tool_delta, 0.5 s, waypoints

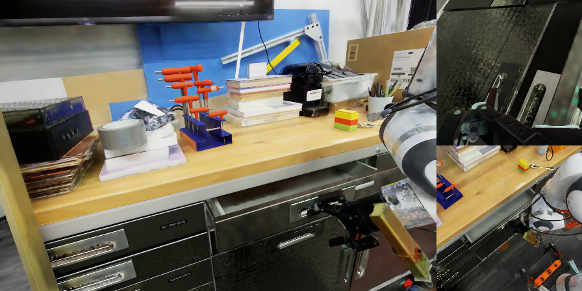R 222 403 429, -70 61 36, -54 -79 30, 88. Camera 576, -3 34 94, 100 8 0

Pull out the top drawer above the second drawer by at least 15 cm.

R567437456506501498500
